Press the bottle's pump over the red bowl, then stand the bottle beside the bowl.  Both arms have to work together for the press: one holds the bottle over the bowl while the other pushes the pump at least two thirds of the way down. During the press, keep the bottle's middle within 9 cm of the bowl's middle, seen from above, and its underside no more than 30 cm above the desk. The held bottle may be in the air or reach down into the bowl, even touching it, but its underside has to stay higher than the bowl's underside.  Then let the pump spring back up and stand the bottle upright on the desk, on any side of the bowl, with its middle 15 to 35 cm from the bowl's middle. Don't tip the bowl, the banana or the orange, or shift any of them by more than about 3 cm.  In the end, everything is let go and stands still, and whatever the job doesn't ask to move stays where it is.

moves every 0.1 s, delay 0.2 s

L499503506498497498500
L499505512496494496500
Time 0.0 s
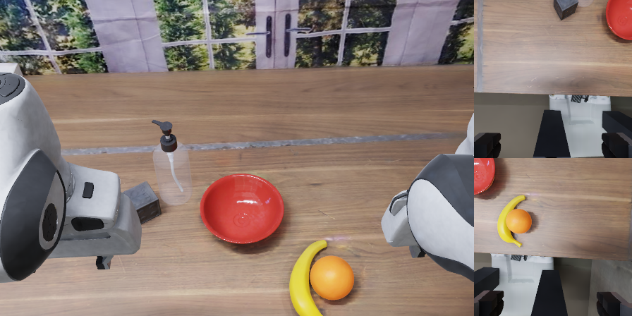C550 R570647332501600497600499508078e576558220 L445646326500600496600500506079e452558214

L498511524491488491500
L497516535487484488500
L495521543484481485500
L494524548481480485500
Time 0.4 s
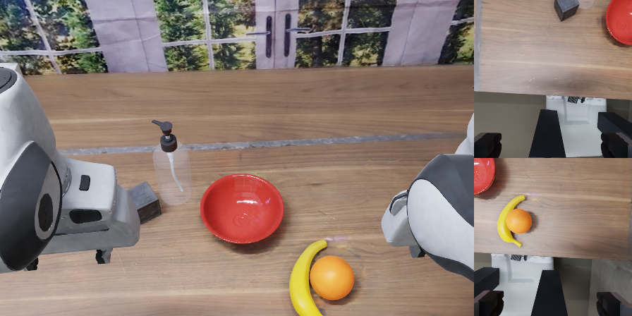C550 R570647332501600497600499508078e576558220 L445647329506600494599494513078e451556221

L495525549480479484500
L495524550480479484500
L496523550480480484500
L496522550480480485500
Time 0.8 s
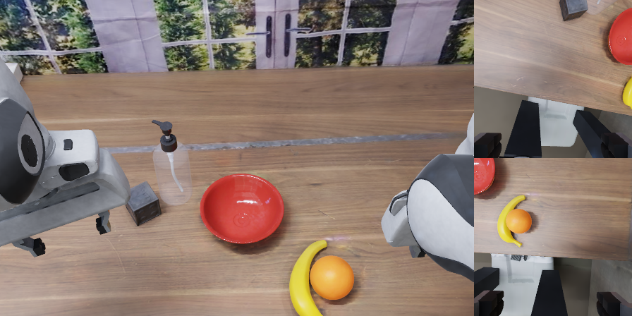C550 R570647332501600497600499508078e576558220 L443652340522596485594483531078e449552239

L496521550481480485500
L496521550481480484500
L496522550481480484500
L495522550481480484500
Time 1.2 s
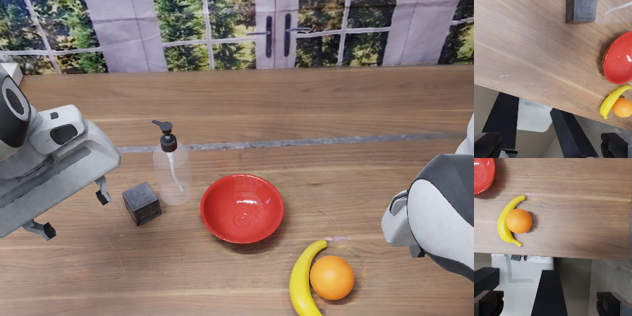C550 R570647332501600497600499508078e576558220 L442657354543587477580475555078e445554264

L496522550481481484500
L496522550482481484500
L497522550482481483500
L498522550482481483500
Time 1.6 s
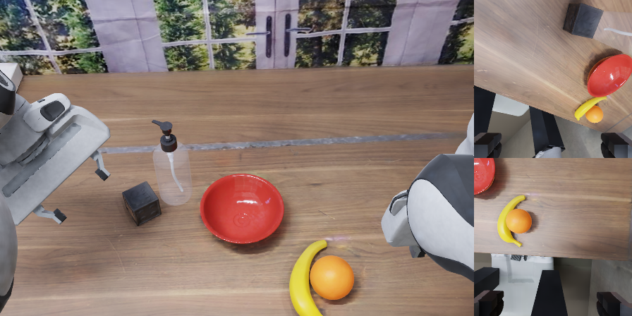C550 R570647332501600497600499508078e576558220 L440663366561575476562473573078e441561282

L499522550482481483500
L500522550482481483500
L502522550483482483500
L504521550483482483500
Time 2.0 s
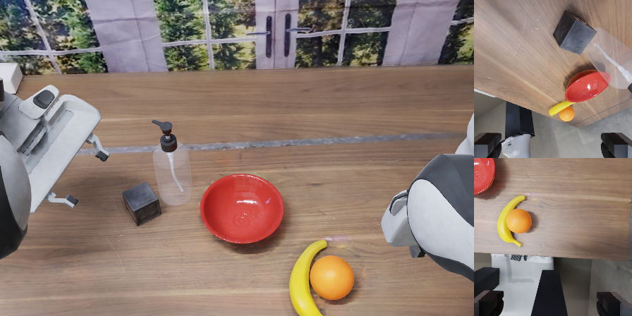C550 R570647332501600497600499508078e576558220 L439668379577560480541476588078e436571296

L507521549483482483500
L509520546484483484500
L507516535487488487500
L508513530489490488500
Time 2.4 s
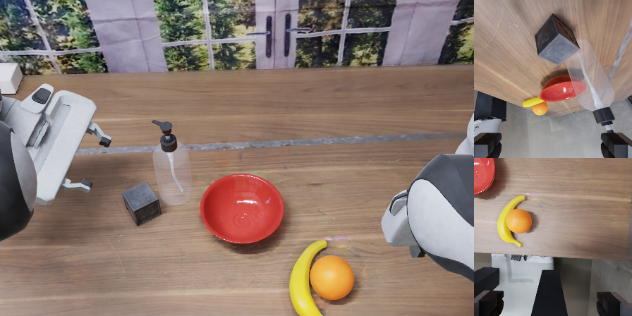C550 R570647332501600497600499508078e576558220 L440674392588546490519484597078e431581306

L508510526490491489500
L508508524491491490500
L507507520492492491500
L506506517493494492500
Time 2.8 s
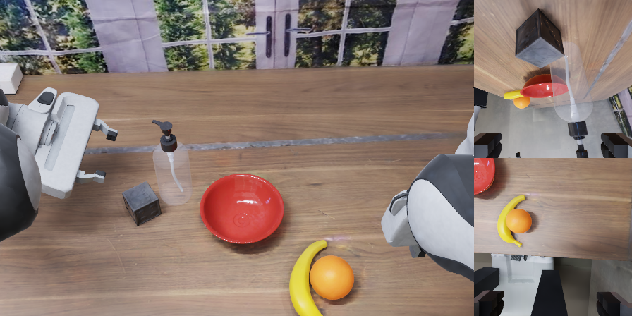C550 R570647332501600497600499508078e576558220 L443678399593537496508491599078e429589311

L505506515494495492500
L505505513494495493500
L505505513495495493500
L506505512495495493500
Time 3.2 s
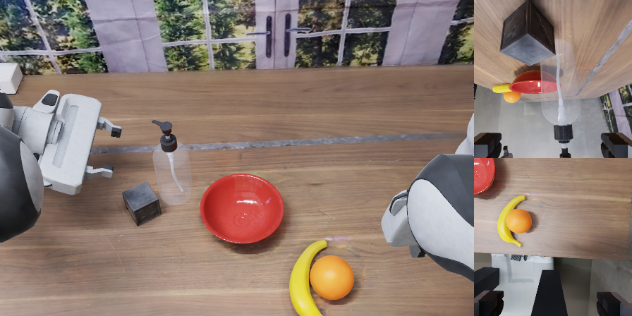C550 R570647332501600497600499508078e576558220 L444679403595532500502495600078e428592312

L505505511495496494500
L504504509496497495500
L502503508497498496500
L501502507498499497500
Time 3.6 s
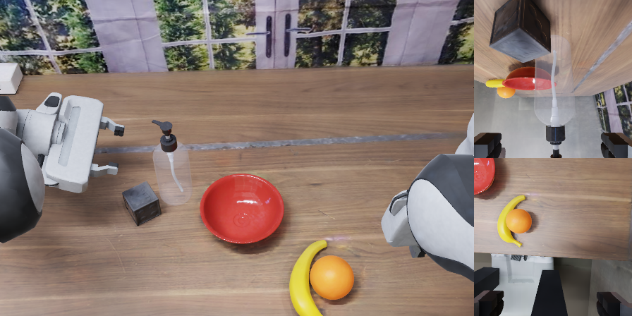C550 R570647332501600497600499508078e576558220 L446680405596528502498498600078e427593313

L500502506498499497500
L500502505498499497500
L501502505498499497500
L501502505498499497500
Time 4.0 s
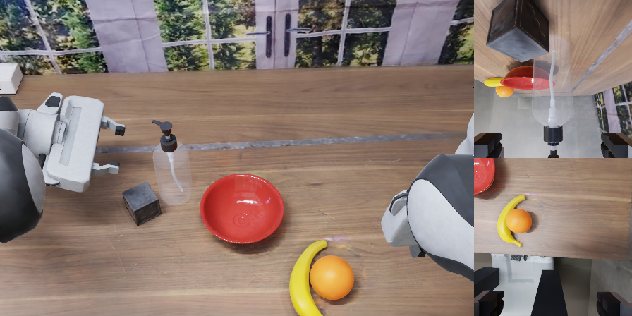C550 R570647332501600497600499508078e576558220 L445680405596528503498499600078e427594314

L501502505498499497500
L501502505498499497500
L501502505498499497500
L501502504
L501502502
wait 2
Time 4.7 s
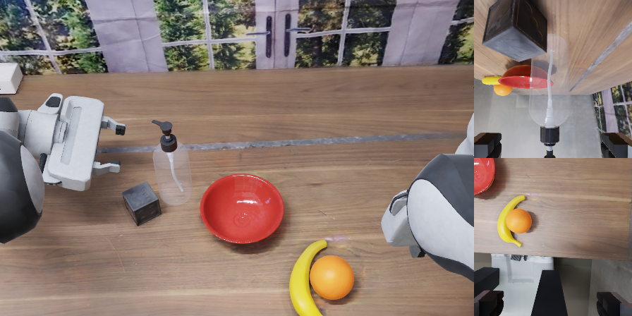C550 R570647332501600497600499508078e576558220 L446681406596527504496500600078e427595314

L500498500
L500497500
L500498499
hold
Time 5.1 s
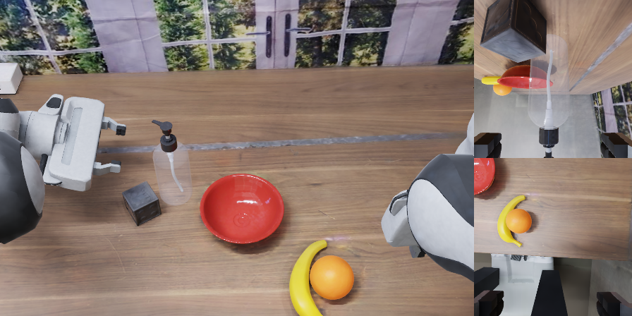C550 R570647332501600497600499508078e576558220 L446681407596526503496500600078e426596314

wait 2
L505503498
L510508498
L520515498
L528522497
L535526497
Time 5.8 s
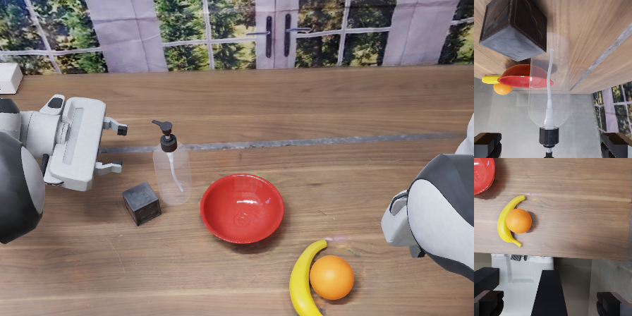C550 R570647332501600497600499508078e576558220 L448682406597525503497501600078e427597315

L537527497
L529521497502499503500
L525516496503499503500
L520511496503499503500
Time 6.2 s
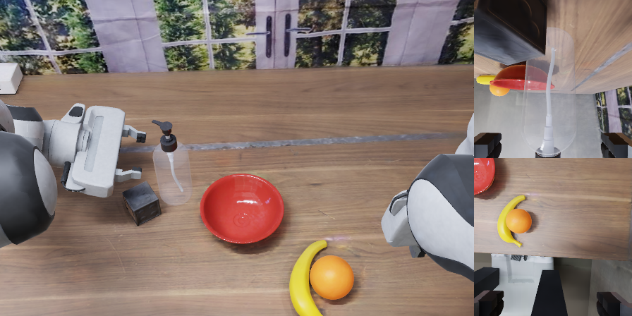C550 R570647332501600497600499508078e576558220 L457688407597523502498503600078e429599317

L518510496503499503500
L517509496503499503500
L515509495503499503500
L514509495503499503500
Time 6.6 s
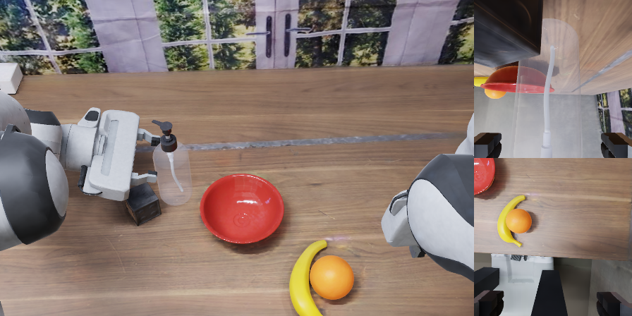C550 R570647332501600497600499508078e576558220 L463690407597523502497502600078e431600318

L513508495503499504500
L512508495502499504500
L512507496502500503500
L510506495502500503500
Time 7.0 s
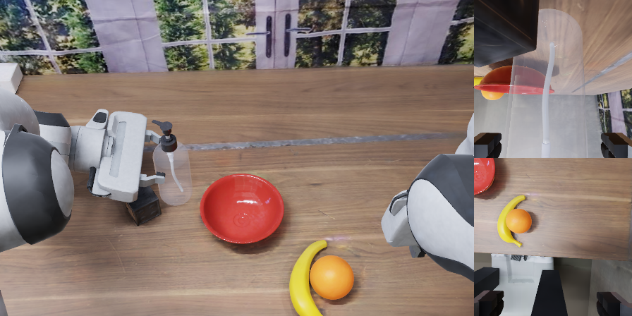C550 R570647332501600497600499508078e576558220 L466691407597523502497502600078e432600318

L507506496503499503500
L505506496503499503500
L504506496503499503500
L503506496502499503500
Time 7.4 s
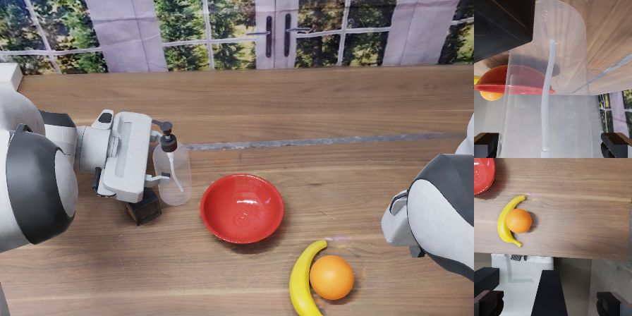C550 R570647332501600497600499508078e576558220 L468691407597523502498502600078e433600318

L503506496502499503500
L503506496502499503500
L503505496502499503500
L503505496502499503500
L503504496502500503500
L503503496502500503500
L502502496502500503500
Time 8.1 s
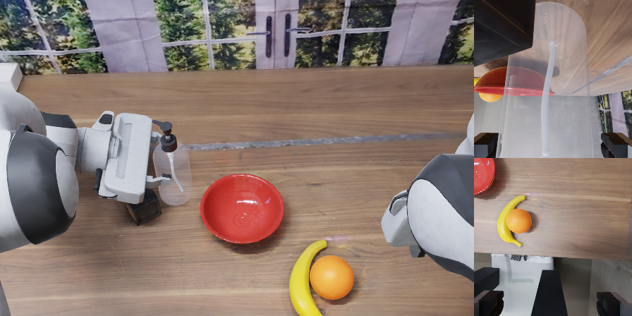C550 R570647332501600497600499508078e576558220 L468692407597524502497502600078e433600318

L502502496502500503500
L502502496502500503500
L502502496502500503500
L502502496502500502500
L501500496
L500499496
L499498497
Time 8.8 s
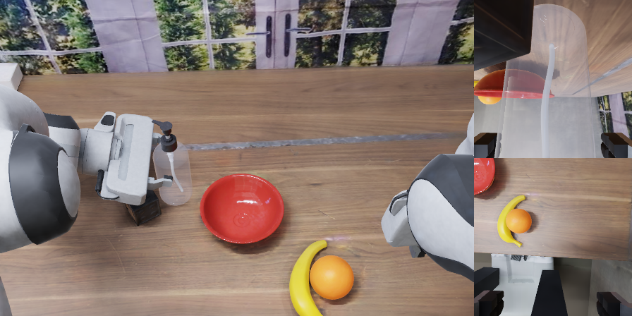C550 R570647332501600497600499508078e576558220 L469693407597525502497501600078e433600318

L499497498
L499497498
L499497498
L499497498
L499497498
L499497498
L499498498
L499499498
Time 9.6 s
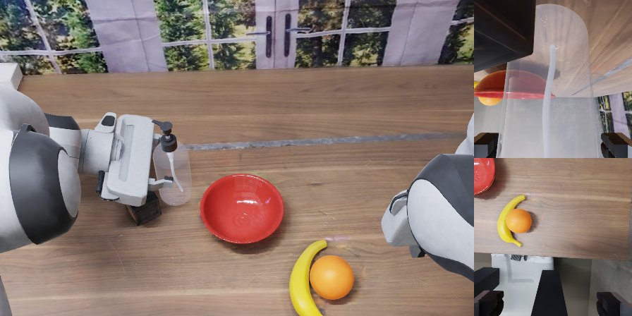C550 R570647332501600497600499508078e576558220 L469693407597525503497501600078e434599318

hold
hold
L501501500500500501460
L501501501500500501460
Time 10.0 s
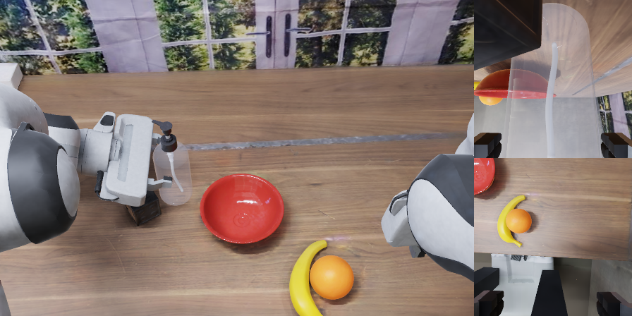C550 R570647332501600497600499508078e576558220 L468693406597526503497500600078e434598318

L501500501500500500460
L500501501500500500460
L500501500500500500460
R492498507500500500460 L500491500
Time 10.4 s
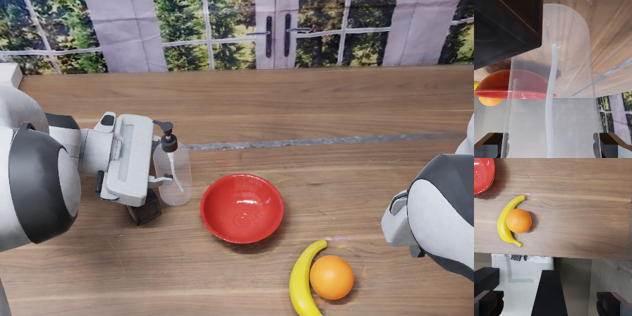C550 R570647332501600497600499508078e576558220 L469693406596526503497500600066e434598318

R484497515500500500460 L500482500
R473495524500500500460 L500470501
R464494532500501500461 L500461500
R459495536500502501483 L500456499
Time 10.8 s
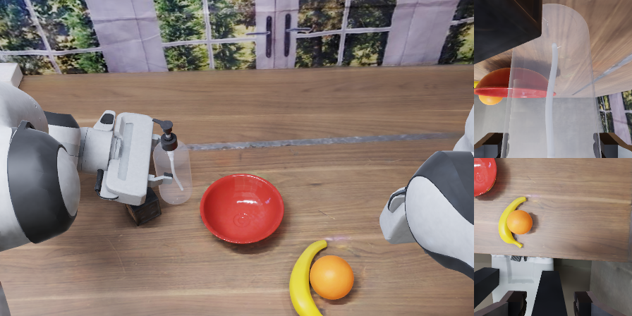C550 R568646334502600498600499509017e576557222 L468690406596526503497499600066e434596316

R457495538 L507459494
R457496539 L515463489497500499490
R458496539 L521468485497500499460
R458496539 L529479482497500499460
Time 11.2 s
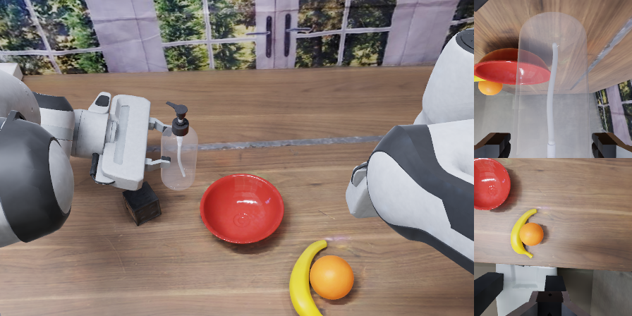C550 R557643343502600499600498509000e575554232 L469678407596527504496497600042e436589313

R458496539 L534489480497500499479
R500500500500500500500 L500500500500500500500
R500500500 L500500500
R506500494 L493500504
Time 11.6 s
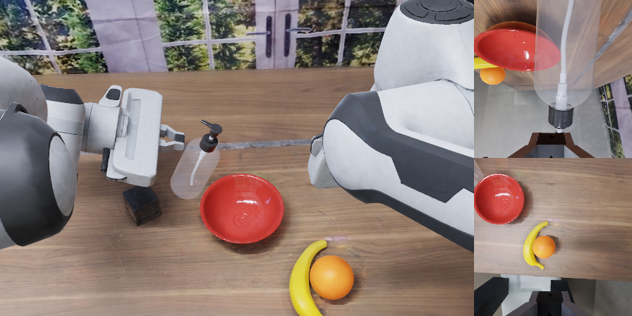C550 R547642352502600499600498509000e573552241 L477673402596527503497498600000e438583309

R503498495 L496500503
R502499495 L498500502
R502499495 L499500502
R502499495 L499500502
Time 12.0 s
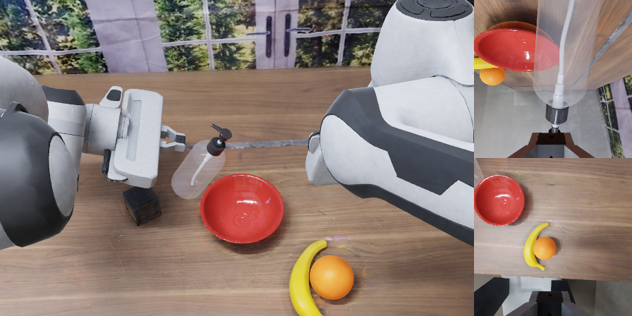C550 R548642352502600498600498508000e573552242 L476673403596527504497497600000e439583309

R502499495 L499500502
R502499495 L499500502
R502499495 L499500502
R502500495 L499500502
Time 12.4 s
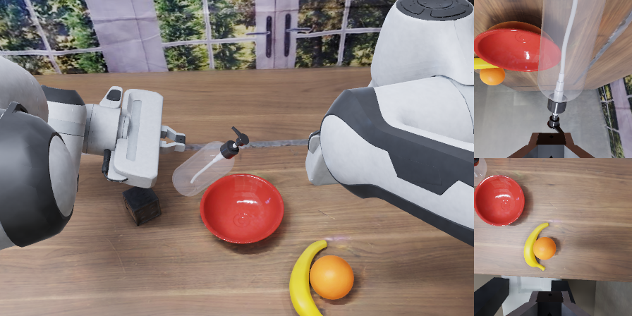C550 R548642352502600499600498508000e573552242 L476673403596527504496497600000e438583309

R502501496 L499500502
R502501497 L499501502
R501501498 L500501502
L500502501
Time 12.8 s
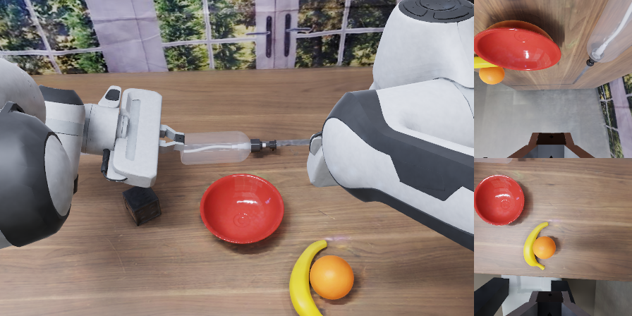C550 R548642351502600499600498508000e573552240 L475673403596526505496497600000e438583309

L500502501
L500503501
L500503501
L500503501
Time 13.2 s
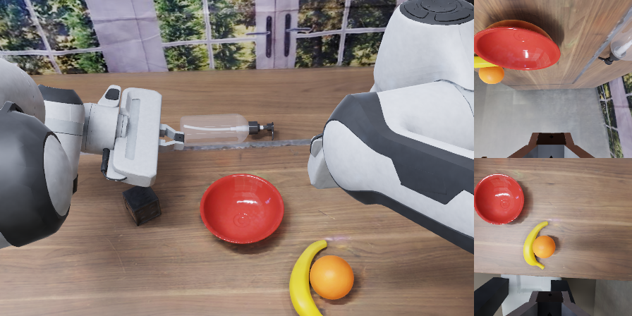C550 R548642350502600499600498508000e573552240 L475672403596526505496497600000e438583309

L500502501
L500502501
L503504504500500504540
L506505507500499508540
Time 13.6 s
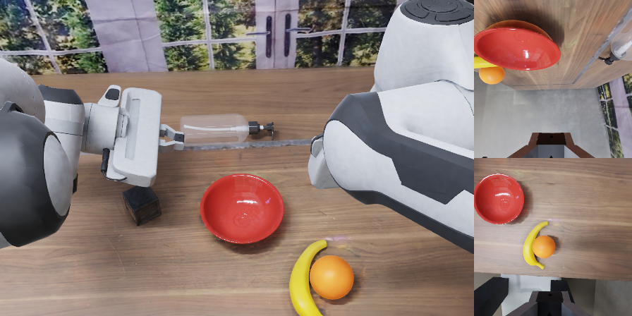C550 R548642350502600499600498509000e573552240 L475672403596526504496497600000e438583309

L512508513501498515540
L517508517501497520540
L521506519501496524533
L523504519501495526519
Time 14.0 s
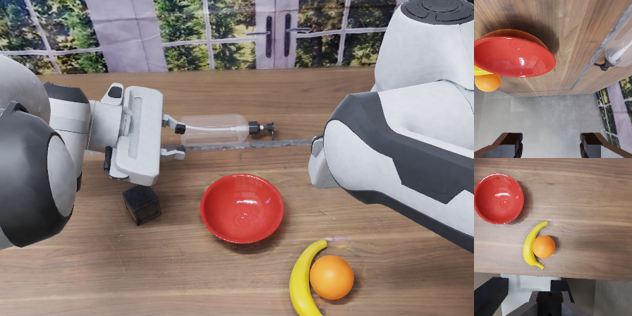C550 R548642350502600499600498509000e573552240 L477676406593536507495494600059e440582309

L521503519501495527500
L518504518501494527500
L516505519501494527500
L515506519501493527500
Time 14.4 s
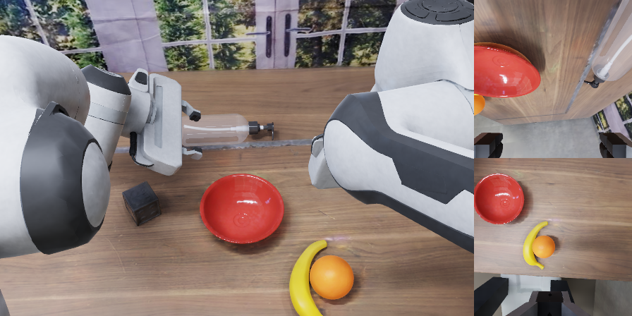C550 R548642350502600499600498509000e573552240 L484678413580559512493490599076e448581308

L515506519502493526500
L515506520502493526500
L515507521502493526500
L515509523502492526500
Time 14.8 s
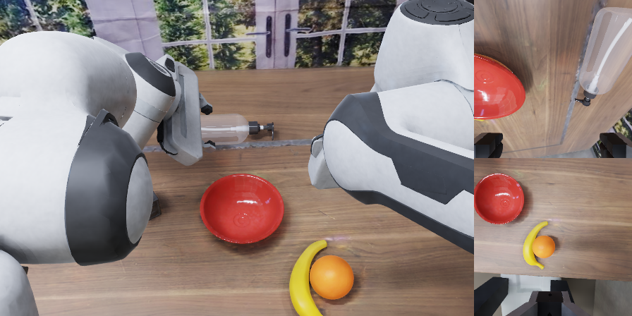C550 R548642350502600499600498509000e573552240 L489680418561578517491485599076e458581308

L515513525502492526500
L514515526503492526500
L513517528503492526500
L511518529504492527500
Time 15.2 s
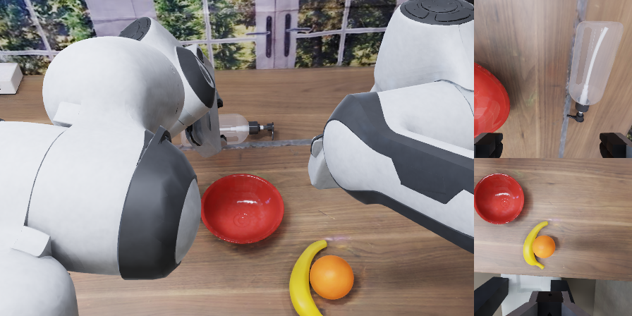C550 R548642350502600499600498509000e573552240 L493682423537590521491481598076e468584308

L509519530504492527500
L508518529505492526500
L506514524504494519500
L504512522504494517500
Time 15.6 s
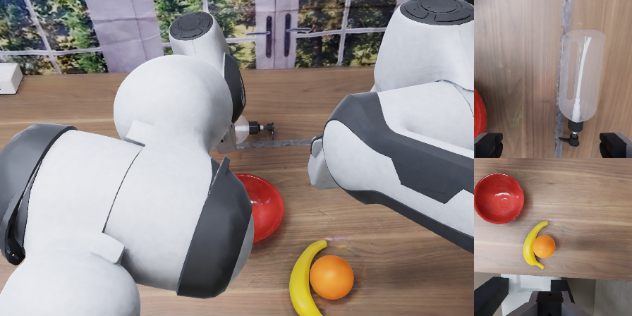C550 R548642350502600499600498509000e573552240 L496686429515596523491478597076e477590310

L501510519503495515500
L498508517502495514500
L500506515501495513500
L501504512501495511500
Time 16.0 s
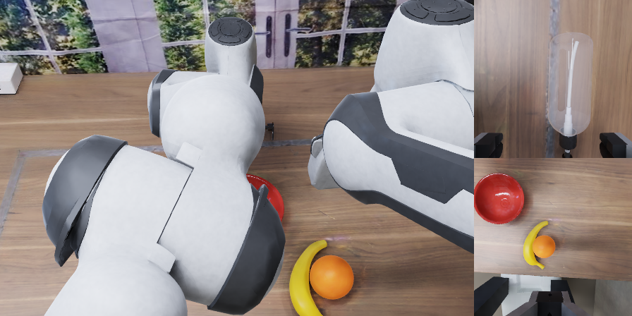C550 R548642350502600499600498509000e573552240 L497691434497596527492473596076e484599311

L501503511502495511500
L501503511502496511500
L501504510502496511500
L501502508501496508500
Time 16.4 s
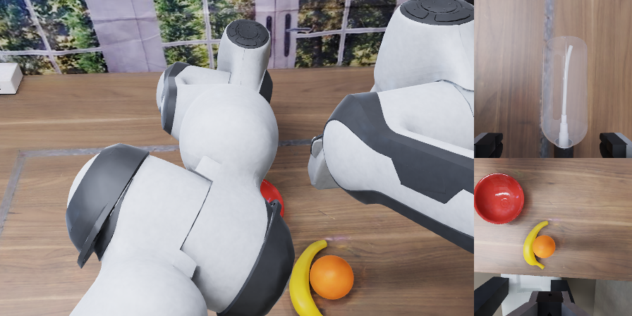C550 R548642350502600499600498509000e573552240 L496693436488595527493472596076e487604312

L501499506501496506500
L500497505501497504500
L500495504501497504500
L500494503501497503500
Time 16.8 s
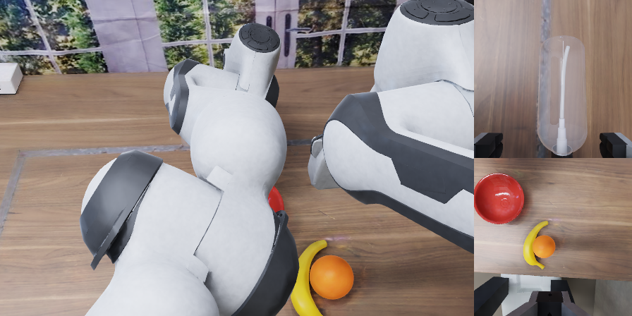C550 R548642350502600499600498509000e573552240 L497695438484595528493471595076e488608313

L500495502501497503500
L500495502500497503500
L500495502500497503500
L500495502500497503500
L500495502501497503500
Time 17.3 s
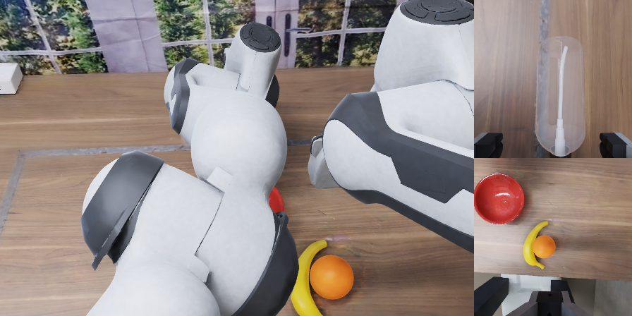C550 R548642350502600499600498509000e573552240 L497695438483595528493471595076e488608313

L499496502501497503500
L500497501501497502500
L500498500500497502500
L500498500500498502500
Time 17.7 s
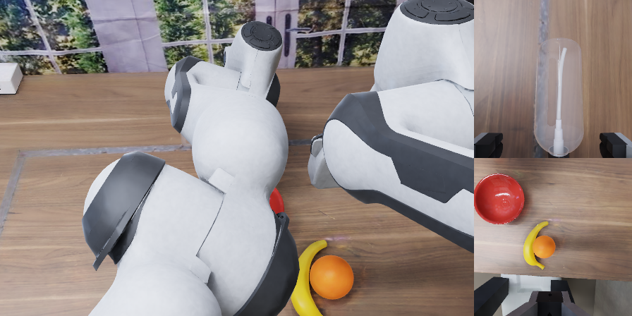C550 R548642351502600499600498509000e573552240 L497694438482594528493470595076e489608313

L500497501
L500497501
L500497501
L500497501
L500497501
L500497501
L500497501
L500497500
L501498500
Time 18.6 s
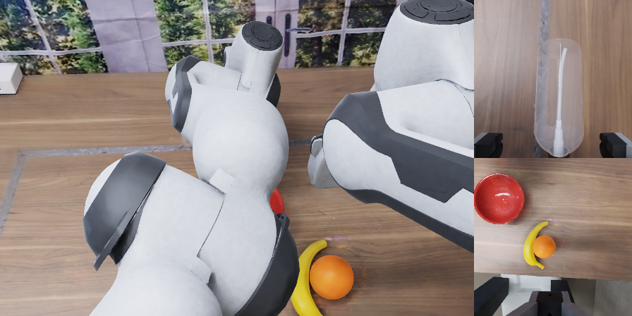C550 R548642351502600499600498509000e573552240 L496694438482594528492471595076e489609313

hold
hold
hold
hold
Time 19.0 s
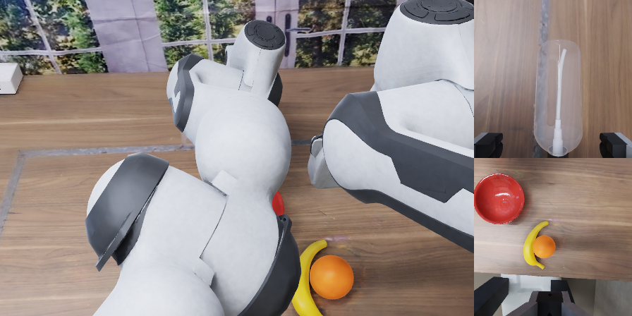C550 R548642351502600499600498509000e573552240 L497694438481594528492471595076e489609313

hold
hold
hold
hold
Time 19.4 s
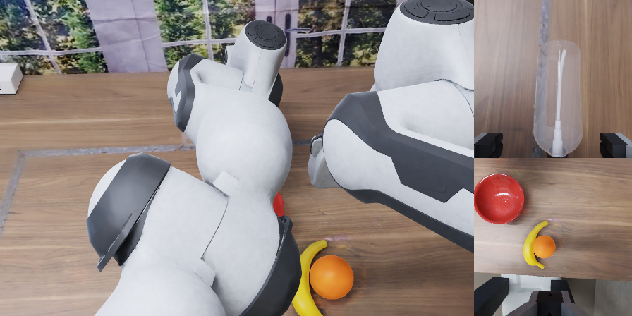C550 R548642351502600499600498509000e573552240 L497694438480594528492470595076e489609313

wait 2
L498504503
L497507506
L495515511501501500500
L493522516501502500500
L492528518
L493530518501503499500
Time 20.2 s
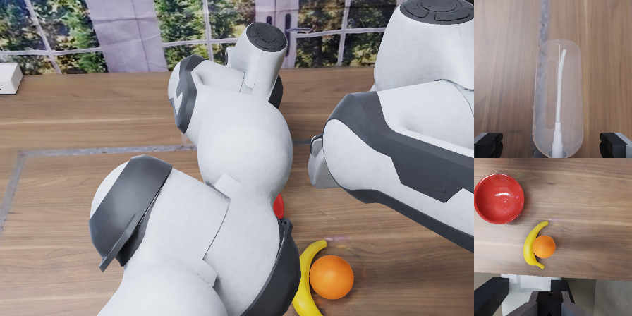C550 R548642351502600499600498509000e573552240 L496696440479594528492470595076e489612314

L496524515501502498500
L498520513501502497500
L500516512502502497500
L500513511502502496500
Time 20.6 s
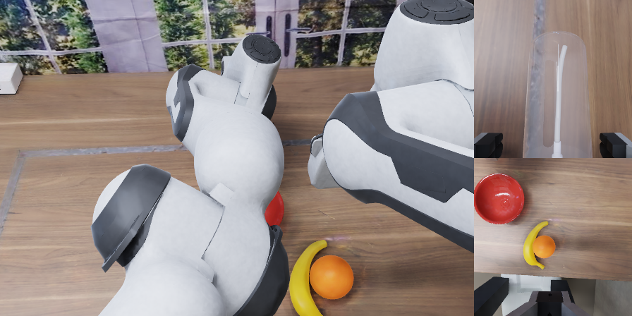C550 R548642351502600499600498509000e573552240 L493704442477593528494470595076e487619317

L500512510501502496500
L500510509501501496500
L499509509502501496500
L499510508501501496500
